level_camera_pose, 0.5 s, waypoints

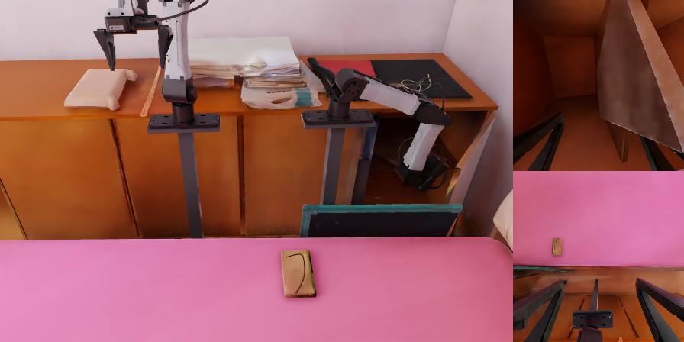R -244 351 845, 3 89 -46, -100 1 -4, 98. L 586 964 1362, 8 18 98, 0 98 -18, 98. Camera 855, 0 59 80, 100 0 0
R439588461503589454400501496098 L647741590508518598500598482098

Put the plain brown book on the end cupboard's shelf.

L645746590512523597494597477098
